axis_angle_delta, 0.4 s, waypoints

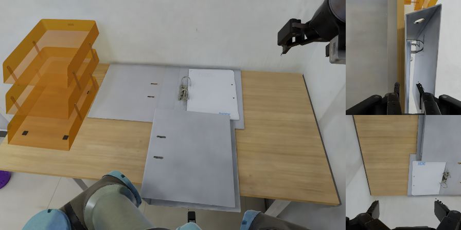R 383 -237 428, 48 -1 -88, 2 100 0, 87. L 128 -3 4, 100 8 0, 0 0 100, 28. Camera -88 0 774, 62 9 -78, 9 -99 -5

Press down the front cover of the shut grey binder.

left position: 1.4 0.1 0.0; rotation: -0.95 -0.18 0.26 0.1; gripper: 2.8
